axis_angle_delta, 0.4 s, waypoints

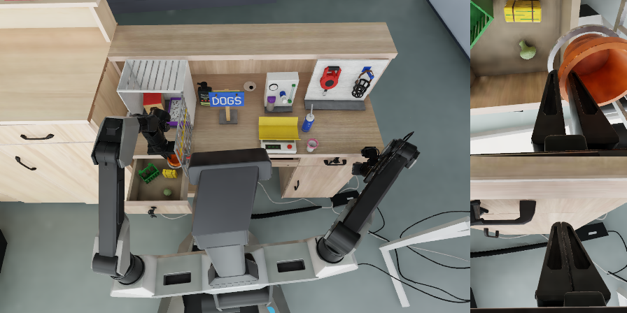R 336 -585 -41, 71 -7 -70, -9 -100 0, 0. L 392 218 77, 1 -7 -100, -11 -99 7, 7. Camera -109 -16 997, 46 -3 -89, -10 -100 -2

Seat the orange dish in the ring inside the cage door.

right position: 0.0 0.0 0.1; rotation: -0.06 0.43 -0.90 0.6
left position: -0.2 0.2 -1.4; rotation: -0.82 0.46 0.33 0.6; gripper: 0.0
